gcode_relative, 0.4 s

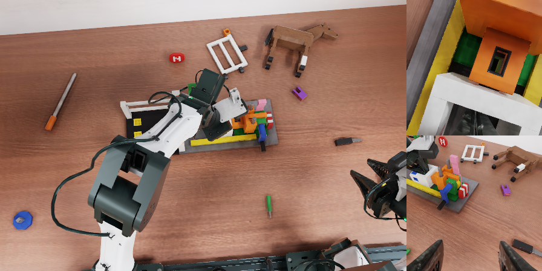R 189 -302 218, 79 41 -45, 46 -89 1, 43. L 385 -29 46, 18 -41 -89, -93 -37 -2, 0. Camera 49 61 910, 33 -4 -94, -8 -100 1

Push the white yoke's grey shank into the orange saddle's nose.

T1 G91 G1 X0.0 Y0.0 Z0.0 A0.0 B0.0 C0.0 S42.4
T2 G91 G1 X0.7 Y0.6 Z0.0
